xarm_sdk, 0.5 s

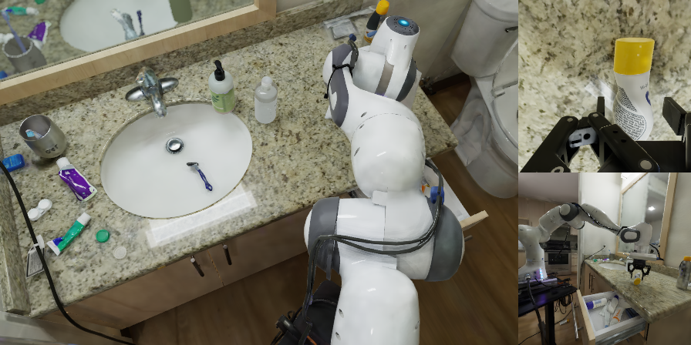R 366 -665 27, 3 4 -100, -27 96 3, 64. Camera 195 -18 979, 26 -33 -91, -78 -62 0
arm.set_servo_cartesian([365.6, -665.1, 26.5, 178.2, 2.5, -164.5])
arm.set_gripper_position(619)

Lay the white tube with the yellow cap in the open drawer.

arm.set_servo_cartesian([370.8, -671.5, 14.1, 179.5, 3.9, -164.6])
arm.set_gripper_position(103)
